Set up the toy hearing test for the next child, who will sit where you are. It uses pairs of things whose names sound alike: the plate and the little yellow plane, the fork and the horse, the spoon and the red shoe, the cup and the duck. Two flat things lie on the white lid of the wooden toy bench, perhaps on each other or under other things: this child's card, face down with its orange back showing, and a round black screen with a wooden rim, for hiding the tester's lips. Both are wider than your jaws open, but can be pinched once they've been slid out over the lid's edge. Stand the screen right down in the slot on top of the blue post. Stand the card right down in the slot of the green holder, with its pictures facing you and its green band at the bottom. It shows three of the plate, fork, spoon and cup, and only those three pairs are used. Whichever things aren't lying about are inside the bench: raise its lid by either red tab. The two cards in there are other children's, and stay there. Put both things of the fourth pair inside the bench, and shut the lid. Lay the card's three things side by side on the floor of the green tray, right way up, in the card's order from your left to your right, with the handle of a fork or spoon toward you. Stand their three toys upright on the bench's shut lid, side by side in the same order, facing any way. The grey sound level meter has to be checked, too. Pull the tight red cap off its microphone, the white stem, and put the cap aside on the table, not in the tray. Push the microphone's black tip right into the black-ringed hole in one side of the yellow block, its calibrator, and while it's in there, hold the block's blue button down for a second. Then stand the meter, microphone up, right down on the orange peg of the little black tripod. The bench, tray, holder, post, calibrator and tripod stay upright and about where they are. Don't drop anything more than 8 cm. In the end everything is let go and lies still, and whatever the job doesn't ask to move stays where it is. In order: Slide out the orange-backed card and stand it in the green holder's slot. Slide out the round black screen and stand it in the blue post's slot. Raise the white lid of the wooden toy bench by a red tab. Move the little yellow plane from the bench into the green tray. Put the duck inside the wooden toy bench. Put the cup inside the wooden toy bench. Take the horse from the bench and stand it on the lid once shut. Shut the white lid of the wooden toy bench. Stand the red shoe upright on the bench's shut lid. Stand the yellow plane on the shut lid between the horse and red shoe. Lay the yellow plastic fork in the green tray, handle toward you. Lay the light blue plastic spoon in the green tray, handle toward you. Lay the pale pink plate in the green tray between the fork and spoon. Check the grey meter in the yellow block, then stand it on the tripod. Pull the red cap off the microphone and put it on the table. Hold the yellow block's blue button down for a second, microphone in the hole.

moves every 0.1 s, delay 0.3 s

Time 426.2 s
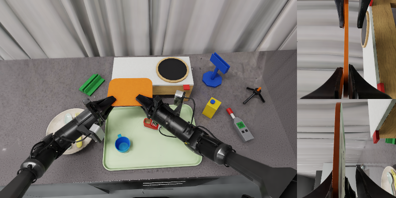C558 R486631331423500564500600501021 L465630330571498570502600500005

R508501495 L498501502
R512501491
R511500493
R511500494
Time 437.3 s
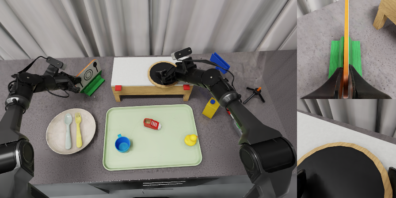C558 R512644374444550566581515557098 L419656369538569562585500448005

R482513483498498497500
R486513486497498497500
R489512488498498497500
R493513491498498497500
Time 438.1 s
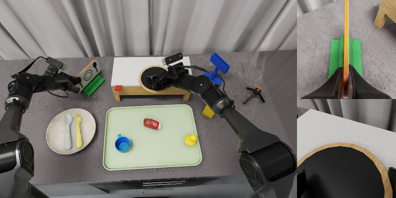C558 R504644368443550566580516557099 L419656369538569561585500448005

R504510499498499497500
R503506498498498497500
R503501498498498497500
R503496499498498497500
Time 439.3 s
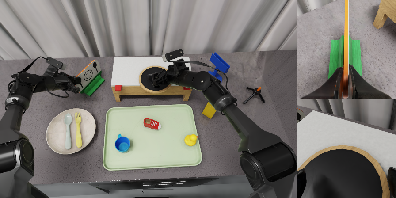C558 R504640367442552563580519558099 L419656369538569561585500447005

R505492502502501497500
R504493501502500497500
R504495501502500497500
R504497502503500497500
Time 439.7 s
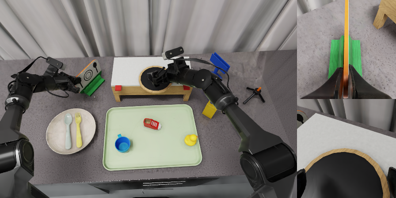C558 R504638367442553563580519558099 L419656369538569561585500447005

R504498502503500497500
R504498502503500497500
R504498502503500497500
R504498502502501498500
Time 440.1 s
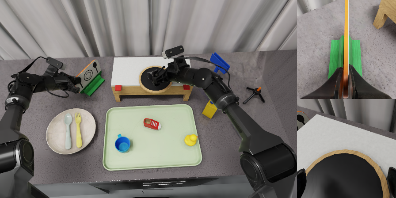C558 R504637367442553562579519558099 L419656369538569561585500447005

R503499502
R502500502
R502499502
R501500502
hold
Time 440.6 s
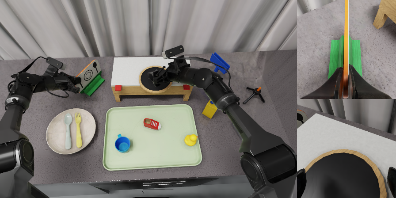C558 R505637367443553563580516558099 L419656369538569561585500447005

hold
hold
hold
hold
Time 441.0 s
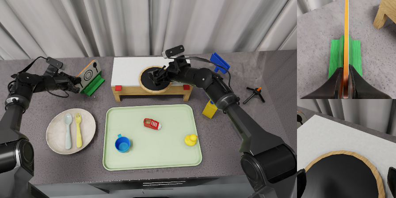C558 R505636368444553564580516558099 L419656369538569561585500447005

R496499496500501502500 L501500500500500500514
R492497492499503504500
R486493485498506510493
R480490478498509515493 L499498500500499501491
R478489474498510518489 L498498501501499501491
R477488474497511520492 L498497501
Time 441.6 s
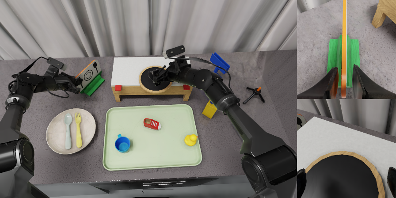C558 R504635366444551566582519554096 L420657368539570560585499447018

R479488475497511522490 L498497501501499500518
R481490477497511522493 L499497501501499500518
R484492479498510521489 L498497501501499500509
R486494480498510521492 L498497501
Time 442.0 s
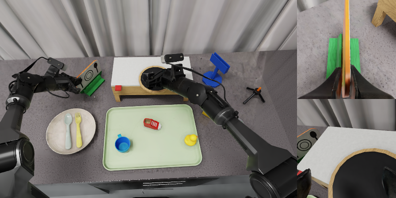C558 R497631357443541571581540542082 L420657368539570560584499446017

R489496481498509520490 L499497501
R491498483497509521493 L499498501
R494500484497509521489 L497496499
R496503485497509521492 L495495498
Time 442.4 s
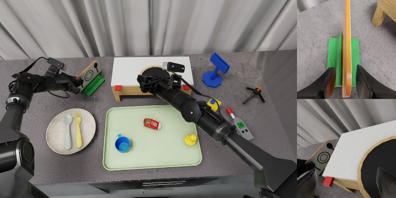C558 R493628350443530577573561531069 L420657368539570560585499447026

R498506487498508519489 L493492494
R500507488499508519493 L492490490
R504510490499507519490 L492486485
R506511490500507518492 L492485482
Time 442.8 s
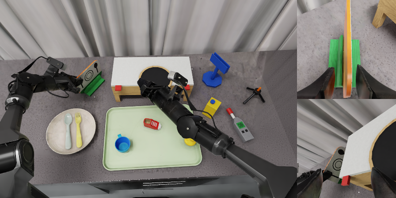C558 R492629344447521582557581517054 L419655368538569561585500447026

R508514492500507518491 L499482479496498502500
R510516492501507517494 L506481478493496504500
R513519494501507517500 L519482479491490506505
R515522494502507517500 L529483482490486508505
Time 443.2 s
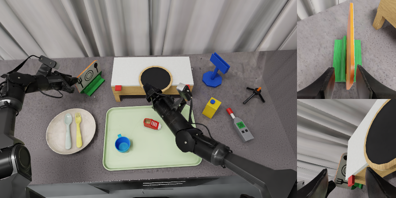C558 R496632342453514587538592506043 L416650365537569563586501448026

R516525496502507516500 L533487485492482508506
R517529497502507515500 L531490488495479509500
R511525497503504510500 L529495491500478509505
R505519497503501506500 L528497494504477509500
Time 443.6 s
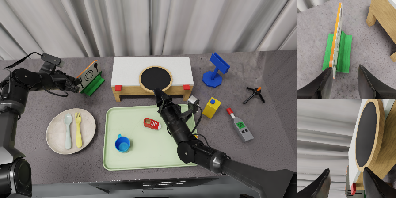C558 R504637340463506593514599499039 L424643358526576559590502457031

R497511497504498501500 L527500495508479507505
R491507497504496497500 L527500497512481507500
R489506498504495495500 L527500498517484505505
R488506498503495493500 L529499500520487505500
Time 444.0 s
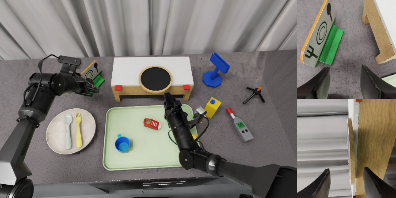C558 R512644340472502596496600497039 L437641351507580559597507479037

R489507498503496493500 L530499501522492502500
R489507498503496493500 L528498503522496501500
R491505498503496494500 L521496505519499502500
R493502498502497496500 L518495506517501502500
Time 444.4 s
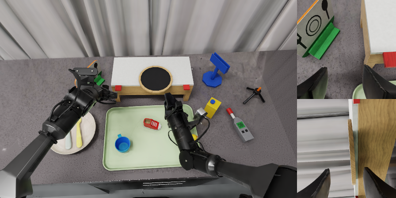C558 R512644340472500596494600498039 L449643347494573568600509500043

R496500498 L516495505515503503500
L515496505514504503500
L513496505512504504500
L510496506511504506500
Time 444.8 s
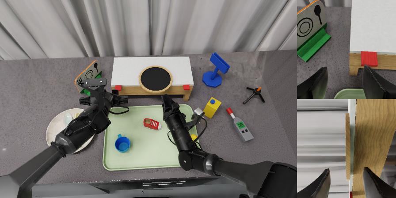C558 R510645339469500595500600500039 L457644345494561579600501507043

L507495507509504507500
L506496507509504507500
L506496506509504507500
L507496505509504507500
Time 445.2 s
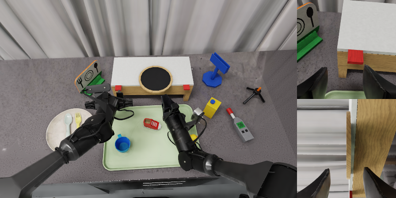C558 R509645339468499595500600501039 L462644344497555583600496506043

L506496505509504507500
L504495506507504508500
L501495507506503509500
L499495508506503510500
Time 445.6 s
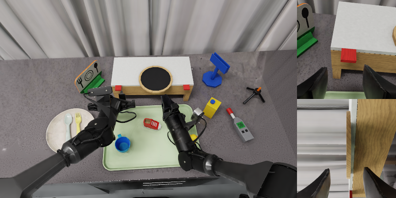C558 R509645339468499595500600501039 L464645343500553585600493505043

L499495508506503510500
L498495508506503510500
L498495507506502510500
L498496507505502509500
L499498506504502508500
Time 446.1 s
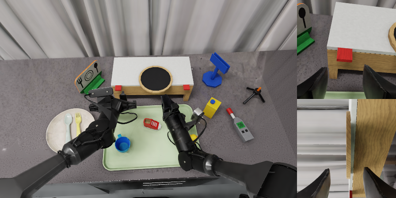C558 R509645339468499595500600501039 L465644343501551586600492504043

L498499505503501506500
L498499503502500504500
L498500501
L498500500
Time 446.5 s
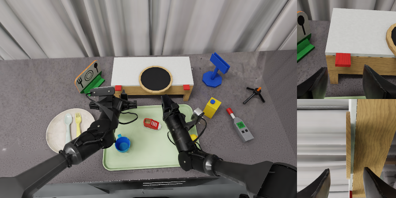C558 R509645339469499595500600500039 L465643344501548588600498501043

L497500500
hold
hold
hold
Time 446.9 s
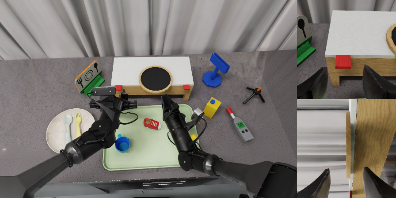C558 R509645339469499595500600500039 L465643345500547588600499500043

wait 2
R499501505
R497501509
R495501517
R493499523
R492498524
R492498522
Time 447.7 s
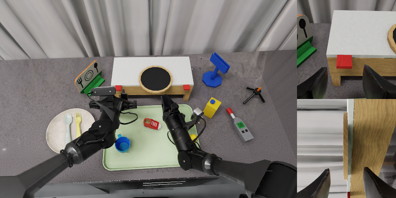C558 R509646340469500595500600500039 L465643345499547588600500501043

R492497520
R493496518
R495495515
R496495511
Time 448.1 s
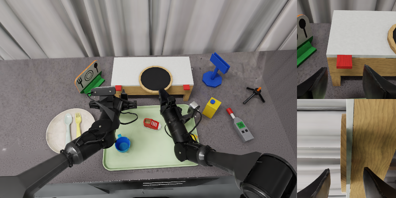C558 R507647348469500595501600500039 L465643345499547588600500501043

R498495507
R499494504
R499494503500499501461
R499493503500499501461
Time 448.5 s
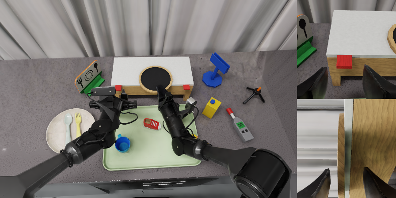C558 R506648351469501595501600500039 L465643345499547588600500501043

R500493503501499502477
R500501501499499501494
R501500500499499500494
R501500500499500500494
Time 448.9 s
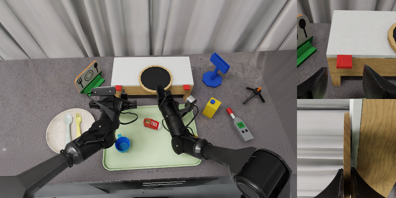C558 R505646352469499595500600501007 L465643345499547588600500501043

R501497500
R501493500
R501486500
R501479500
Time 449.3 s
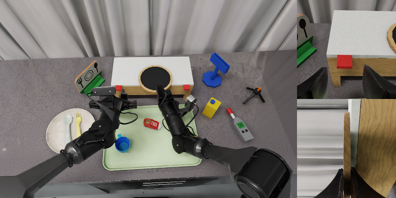C558 R505646352468500595500600500007 L465643345499547588600500501043

R501477500
R501476500
R502478500504501501494
R502481500504501501494
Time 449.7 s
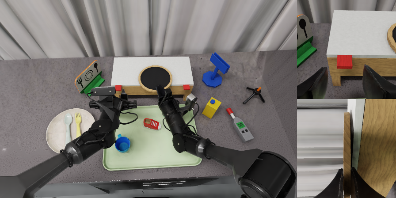C558 R505645352467503594501600497007 L465643345499547588600500501043

R501484500504501502494
R501485501504501502494
R501485501504501502494
R501485501504501502494
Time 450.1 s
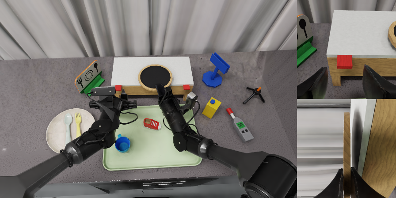C558 R505643352467504594502600496007 L465643345499547588600500501043

R502486501504501502494
R502490500503501501494
R501494500
R501497500
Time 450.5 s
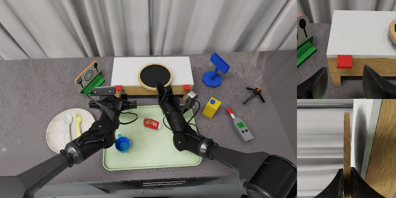C558 R505641352467502594501600498007 L465643345499547588600500501043

hold
hold
hold
hold
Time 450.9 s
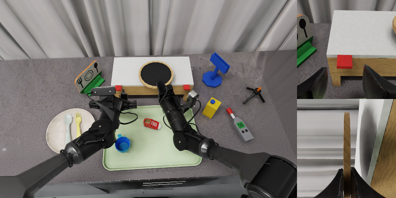C558 R505639352468501595500600499007 L465643345499547588600500501043

R503498501500500497494
R507496502499501495494
R518491504498502488494
R527488506497503483494
R534483505497502479494
R537481504497501477494
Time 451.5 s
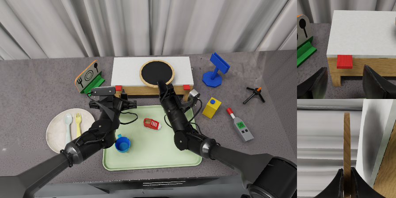C558 R507637353469501595503600500007 L465643345499547588600500501043

R538478502497500476494
R538477501497500475494
R537476500498499475494
R536476500498498476494
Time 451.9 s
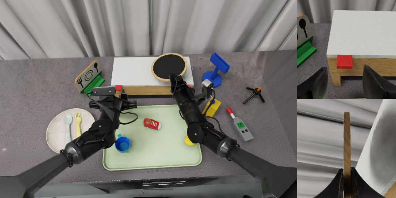C558 R519629354472507596525597500007 L465643345499547588600500501043

R534478500498497476494
R532480500498496477494
R531483501498496477494
R530485502498496477494
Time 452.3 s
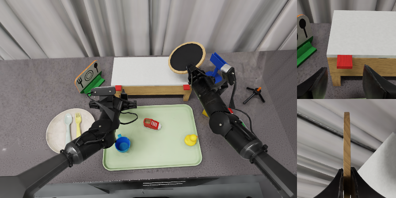C558 R534615355476511596553585503007 L465643345499547588600500501043

R529488503497495477494
R527490505497494478494
R525494507496493480494
R523498509495492481494
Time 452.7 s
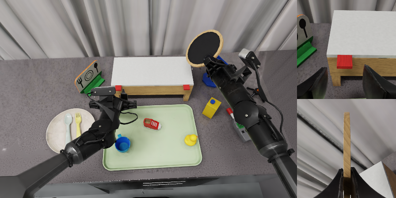C558 R547605355478515596575566507007 L465643345499547588600500501043

R521506514493491482494
R520512517491490483494
R518517521490488485494
R517520522490486486494
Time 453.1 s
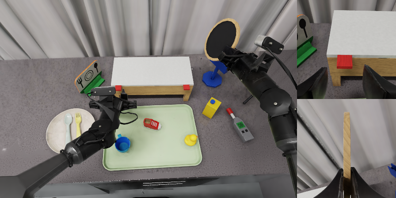C558 R558599357479519596591541511007 L465643345499547588600500501043

R515523524491484488494
R514525524491483489494
R511526525492481491494
R509526525493480493494
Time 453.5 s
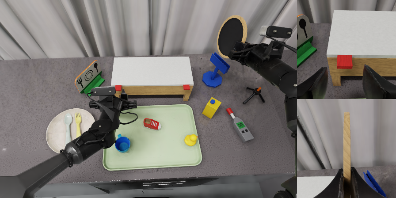C558 R568601364477531592597516518007 L465643345499547588600500501043

R500519516495484500494
R497517513496484502494
R494513511497484503494
R494511510498484503494
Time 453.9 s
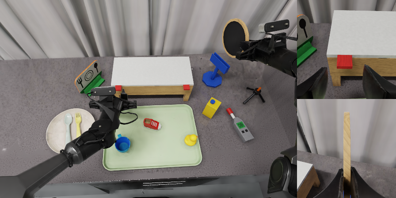C558 R576608372472541587595500531007 L465643345499547588600500501043

R490508505498488506494
R488506502498489507494
R487503502498489508494
R486500500498490509494
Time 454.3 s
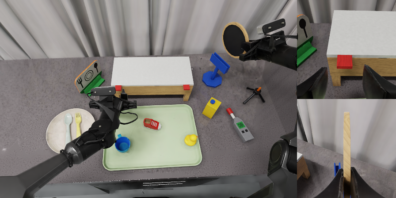C558 R580614377467546582591492541007 L465643345499547588600500501043

R484499497498491510494
R482497494499493511494
R481495494499493512494
R481495494499494512494
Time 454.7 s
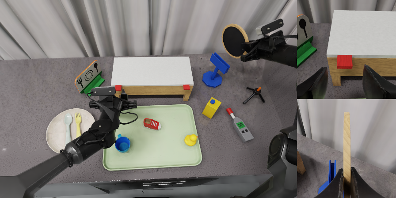C558 R582616380465548580589489545007 L465643345499547588600500501043

R482495494498494512494
R484496494498495511494
R487498496499496509494
R491500498500497506494
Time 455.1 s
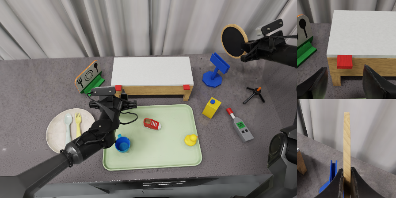C558 R581616380462547580588490547007 L465643345499547588600500501043

R494504500500498504494
R496506500
R496505500
R497504500
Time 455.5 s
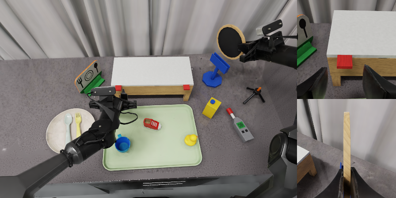C558 R578616379457546578587497550007 L465643345499547588600500501043

R497503501
R497499501
R497496500
R496494500
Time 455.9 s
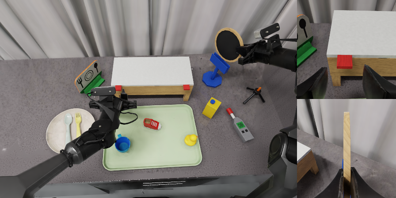C558 R578620378456547576586499551007 L465643345499547588600500501043

R496495500
R496495500
R496494499
R496495499
R497496499
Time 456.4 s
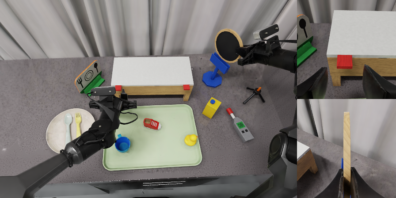C558 R578621379456547577586499551007 L465643345499547588600500501043

R498497500
hold
hold
hold
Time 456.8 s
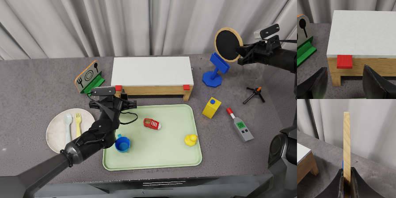C558 R577619378455545577586499551007 L465643345499547588600500501043

R499500500
R499501500
R499502499
R499503499
R500503499
R500503499500501500494
R500502499
hold
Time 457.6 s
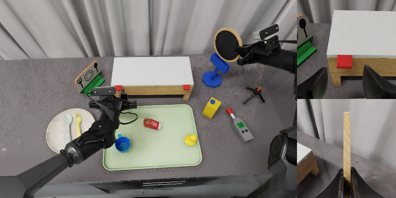C558 R577620378455545577586499551007 L465643345499547588600500501043

R500503500
R500504500
R500508500
R500511500
